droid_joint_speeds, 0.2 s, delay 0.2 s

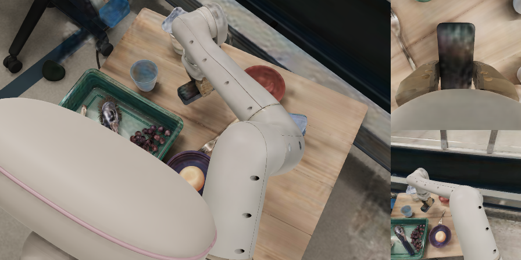R joints 15 60 57 50 -46 90 -92, 668 155 107, 0 0 -100, 52 86 0, 47. Camera 39 -147 1310, 38 19 -91, 45 -89 0

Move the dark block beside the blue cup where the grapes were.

[0.00, 0.06, -0.03, 0.03, -0.01, -0.09, 0.01, 0.98]
